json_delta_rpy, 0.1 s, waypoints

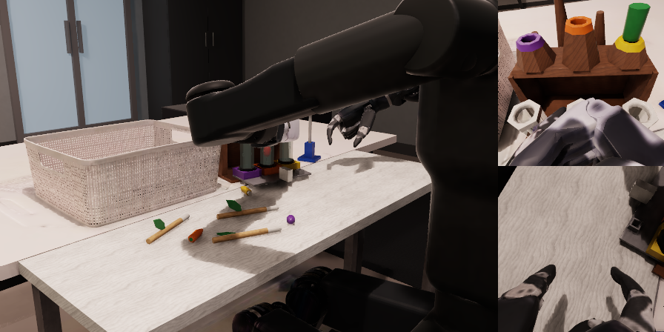R 420 -226 81, -25 63 -74, 93 36 0, 53, tips 6 85 172, 7 157 180, -12 101 122, -23 102 122, -37 101 124. L 538 -77 100, 85 -13 -51, -18 -98 -5, 28, tips 29 108 163, 31 160 168, 30 111 106, 50 114 101, 65 118 97. Camera -250 746 357, 69 -67 -28, -70 -72 0

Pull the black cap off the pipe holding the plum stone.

{"right": {"position": {"x": 0.2, "y": -0.1, "z": 0.2}, "rotation": {"roll": 0.1, "pitch": 0.0, "yaw": -0.1}, "grip": 0.62, "thumb": {"thumb_x": 0.0, "thumb_y": 0.9, "thumb_z": -0.2}, "index": {"index_x": 0.1, "index_y": -1.6, "index_z": 0.1}}, "left": {"position": {"x": -0.1, "y": 2.4, "z": 4.0}, "rotation": {"roll": -0.2, "pitch": 0.4, "yaw": -0.3}, "grip": 0.00}}
